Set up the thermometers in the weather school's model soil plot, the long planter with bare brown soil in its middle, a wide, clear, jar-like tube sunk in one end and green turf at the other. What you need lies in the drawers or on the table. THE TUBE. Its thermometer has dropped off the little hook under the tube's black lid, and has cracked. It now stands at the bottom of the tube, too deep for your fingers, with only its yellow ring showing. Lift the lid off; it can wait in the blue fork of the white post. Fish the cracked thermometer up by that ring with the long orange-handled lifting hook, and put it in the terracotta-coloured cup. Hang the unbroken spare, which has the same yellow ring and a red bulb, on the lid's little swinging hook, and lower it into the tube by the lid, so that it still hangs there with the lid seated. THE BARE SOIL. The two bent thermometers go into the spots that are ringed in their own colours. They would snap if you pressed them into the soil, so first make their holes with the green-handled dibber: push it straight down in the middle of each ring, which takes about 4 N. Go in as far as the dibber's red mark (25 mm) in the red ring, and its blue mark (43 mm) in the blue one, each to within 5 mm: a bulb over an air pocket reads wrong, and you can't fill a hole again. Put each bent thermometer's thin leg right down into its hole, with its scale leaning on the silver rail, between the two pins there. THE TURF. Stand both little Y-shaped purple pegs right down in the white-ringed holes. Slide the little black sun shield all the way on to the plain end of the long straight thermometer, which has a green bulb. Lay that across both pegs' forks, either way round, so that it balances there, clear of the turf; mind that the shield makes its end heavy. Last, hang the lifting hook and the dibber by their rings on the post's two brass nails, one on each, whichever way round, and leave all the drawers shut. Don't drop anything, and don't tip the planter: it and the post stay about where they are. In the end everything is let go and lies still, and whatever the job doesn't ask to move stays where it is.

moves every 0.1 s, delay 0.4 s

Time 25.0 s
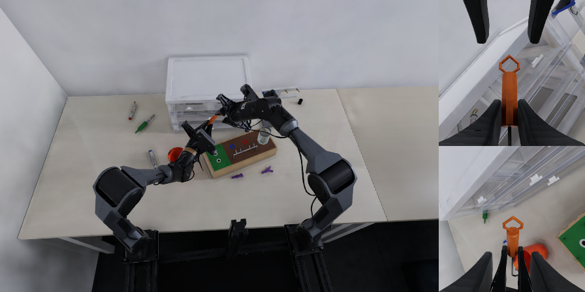C560 R504677388442574534566567466032 L496693386544510589566564460014

R492512508499500500500
R491514509
R491512510500500500500
R492508509
R492505509
R494502507
R495501506
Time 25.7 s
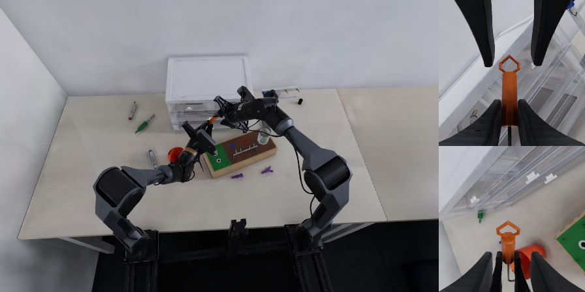C560 R502682390443576531568565465032 L496693386544510589565564460014

R495502506
R494503507
R494503507
R495501506
R497499504
